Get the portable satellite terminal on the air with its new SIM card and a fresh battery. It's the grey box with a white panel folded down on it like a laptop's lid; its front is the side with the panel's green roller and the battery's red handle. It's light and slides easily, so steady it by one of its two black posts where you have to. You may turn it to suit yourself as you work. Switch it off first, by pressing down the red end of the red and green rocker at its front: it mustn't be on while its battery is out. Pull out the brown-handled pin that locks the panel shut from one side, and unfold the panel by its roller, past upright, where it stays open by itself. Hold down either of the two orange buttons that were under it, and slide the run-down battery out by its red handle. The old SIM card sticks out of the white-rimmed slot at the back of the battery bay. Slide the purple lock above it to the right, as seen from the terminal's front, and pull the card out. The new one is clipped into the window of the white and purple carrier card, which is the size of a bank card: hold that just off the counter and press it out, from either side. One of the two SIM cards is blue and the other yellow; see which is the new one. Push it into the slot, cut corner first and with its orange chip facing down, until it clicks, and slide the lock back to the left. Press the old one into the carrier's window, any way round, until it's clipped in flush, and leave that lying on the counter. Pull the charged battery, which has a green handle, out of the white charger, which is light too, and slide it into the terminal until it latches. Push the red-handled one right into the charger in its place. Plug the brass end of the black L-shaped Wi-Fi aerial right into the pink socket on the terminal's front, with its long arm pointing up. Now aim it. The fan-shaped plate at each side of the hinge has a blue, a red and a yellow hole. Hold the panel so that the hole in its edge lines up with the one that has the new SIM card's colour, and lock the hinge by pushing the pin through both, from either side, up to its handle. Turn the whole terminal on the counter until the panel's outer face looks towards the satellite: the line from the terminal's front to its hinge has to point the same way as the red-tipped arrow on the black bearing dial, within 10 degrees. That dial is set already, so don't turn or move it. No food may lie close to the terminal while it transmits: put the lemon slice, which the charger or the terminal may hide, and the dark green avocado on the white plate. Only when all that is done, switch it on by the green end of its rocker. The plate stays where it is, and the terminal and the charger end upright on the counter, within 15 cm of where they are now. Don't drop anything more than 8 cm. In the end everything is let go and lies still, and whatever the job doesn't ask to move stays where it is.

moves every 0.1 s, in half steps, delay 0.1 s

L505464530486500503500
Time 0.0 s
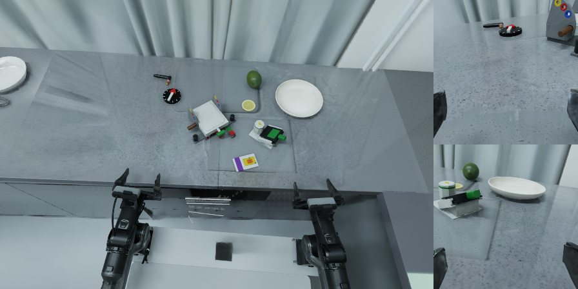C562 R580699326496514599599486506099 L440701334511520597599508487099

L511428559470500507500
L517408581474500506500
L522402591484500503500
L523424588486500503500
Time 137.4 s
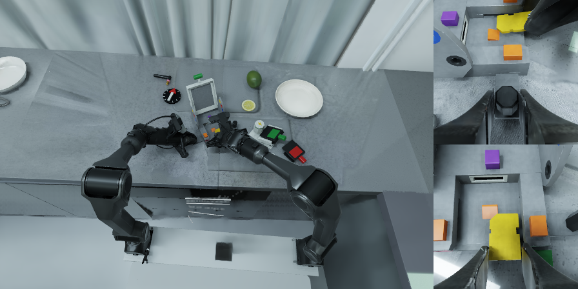C562 R505712376479580556592498538026 L481710373570565531540500409018

R464432525525492514490 L496504502
R466434525525494514490 L496502502
R468434523525492512490 L496502502
R469432519523492512490 L496502502
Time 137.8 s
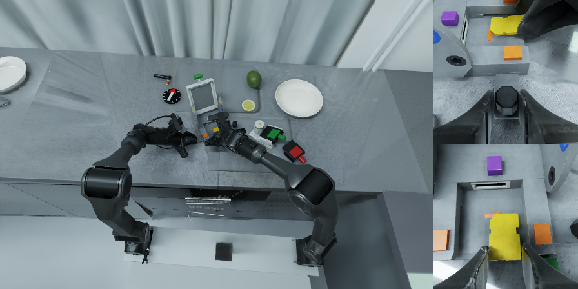C562 R504712377478579557593499537026 L481710373570565531540500409018

R473432516523490510490 L496502502
R475432514521492510490 L496502502
R475432512521492510490 L496502502
R475432512521492510490 L496502502
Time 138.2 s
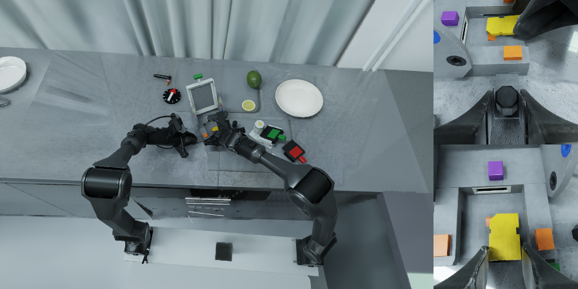C562 R503712378478578558593499537026 L481710373570565531540500409018

R479440510519492508490 L496502502
R485446509515494509490 L496504502
R491456507511496507490 L496502502
R496474504506498505490 L496502502
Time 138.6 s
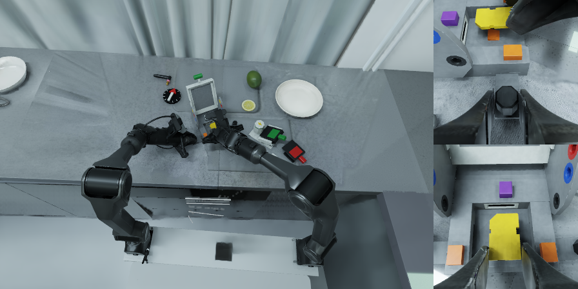C562 R501707379474574562592499540026 L481710373570565531540500409018

R498490502 L496502502
L496502502
L496502502
L496502502
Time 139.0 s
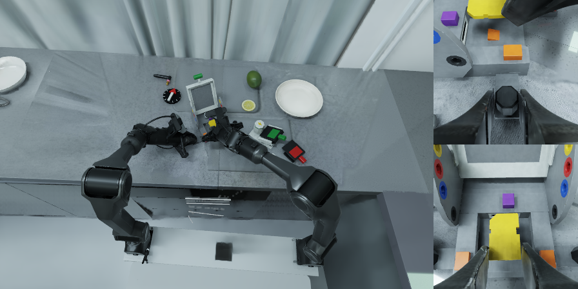C562 R500704380472572564591499541026 L481710373570565531540500409018

L496502502
L496502502
L496502502
L496502502
L496502502
L496502502
R500516500 L496502502
R500528502 L496502502
R500526502 L496502502
R498528504 L496502502
R498530504 L496502502
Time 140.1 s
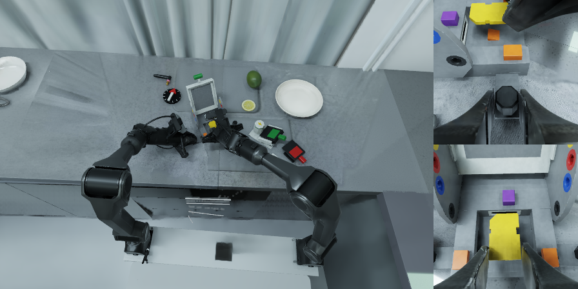C562 R500706380471571564591500541026 L481710373570565531540500409018

R500532502 L496502502
R500532502 L496502502
R500526502 L496502502
R500518502 L496502502
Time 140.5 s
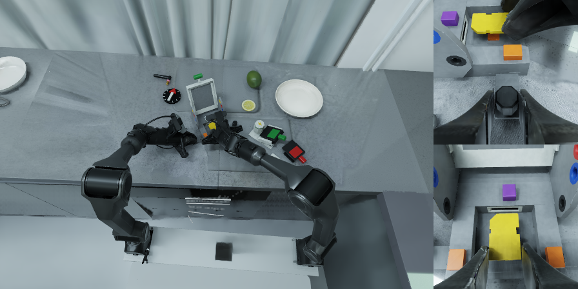C562 R500709380471571564591500541026 L481710373570565531540500409018

R502514502 L496502502
R500512504 L496502502
R499512508 L496502502
R499512510 L496502502
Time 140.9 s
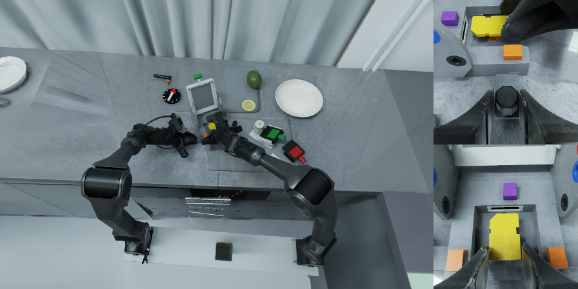C562 R500710380471571564591500541026 L481710373570565531540500409018

R497510514 L496502502
R497506510 L496502502
R497506506 L496504502
R498506502 L496502502
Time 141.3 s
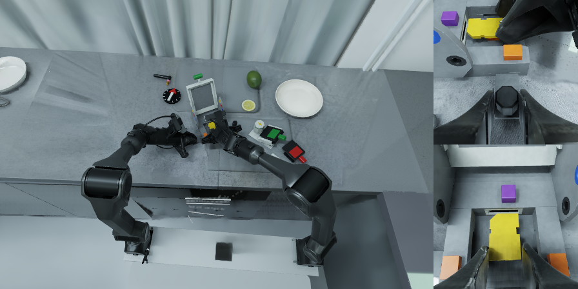C562 R499711382472571564591500541027 L481710373570565531540500409018

R500504502 L496502502
R500504502 L496502502
R500504502 L496502502
R500504502 L496502502
R502504502 L496502502
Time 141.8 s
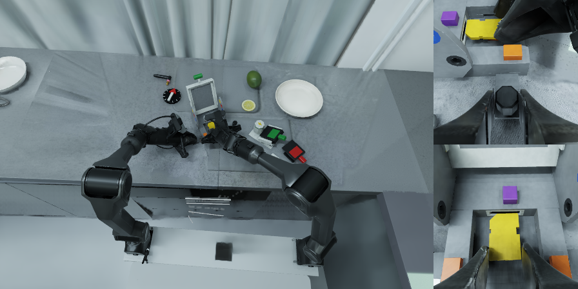C562 R499711382471571564591500541027 L481710373570565531540500409018

L496502502
L496502502
L496502502
L496502502
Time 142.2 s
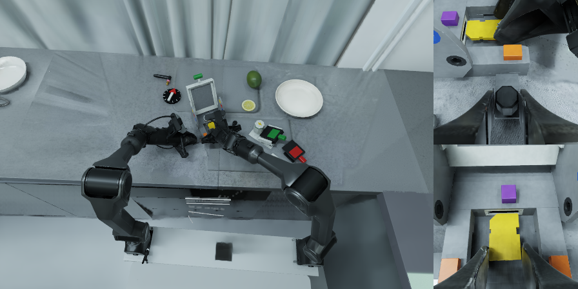C562 R499711382472572564591500541027 L481710373570565531540500409018

L496502502
R498500500 L496502502
R498500502 L496502502
R496500504 L496502502
R497502506 L496502502
R497502506 L496502502
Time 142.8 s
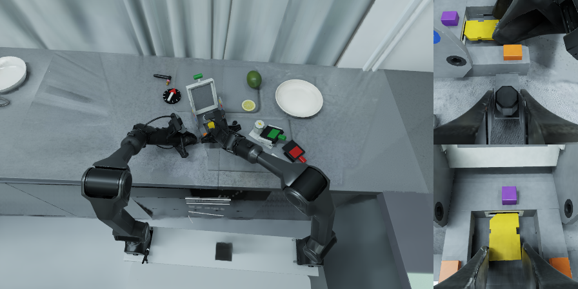C562 R499711383472572564591500540027 L481710373570565531540500409018

R497502506 L496502502
R498500504 L496502502
L496502502
L496502502
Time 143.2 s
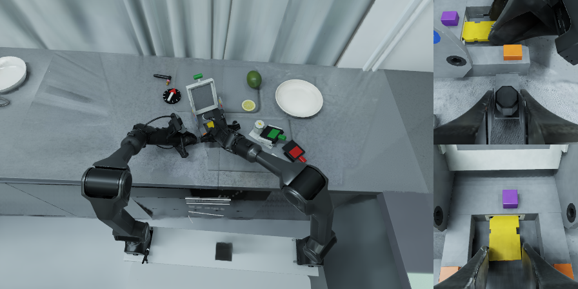C562 R498712384472572564591500541027 L481710373570565531540500409018

L496502502
L496502502
L496502502
L496502502
L496502502
R497498508 L498502500500498500490
R493494517
R493494515 L498504500500500500490
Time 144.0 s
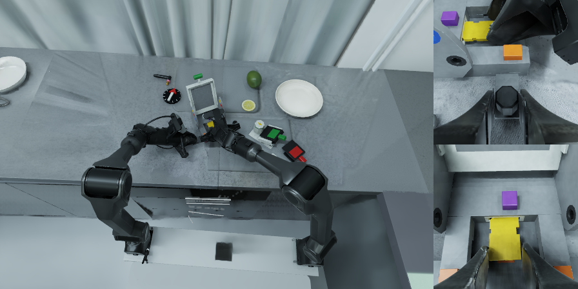C562 R498712384472572564591499540027 L481710373570565531540500409018

R493494515 L500502500
R493496513 L500502498
R493496515 L502502498500502500490
R491496515
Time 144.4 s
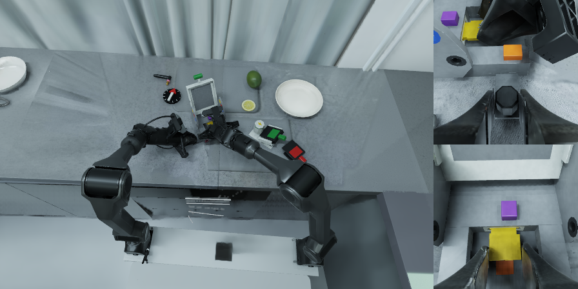C562 R497712386473573563592499540027 L481710373570565531540500409018

R492498519
R492498519504500504490
R493498513
R495498508
